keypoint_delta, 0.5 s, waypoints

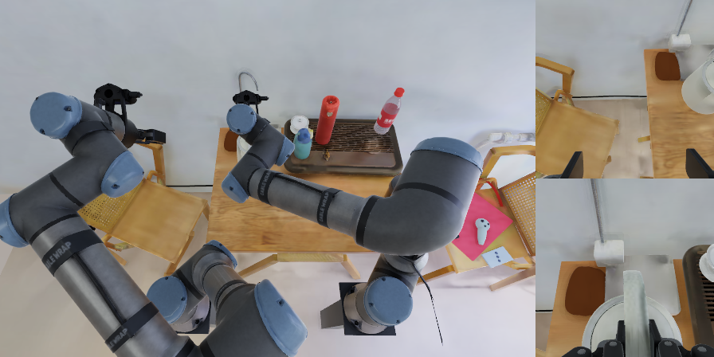R -79 790 653, 1 82 57, 100 0 -2, 22. L -348 608 466, 3 87 48, 100 -2 -3, 88. Camera 1039, -2 87 49, 100 3 0

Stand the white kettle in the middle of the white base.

R531512612523501500480501501 L500500500500500500500501500
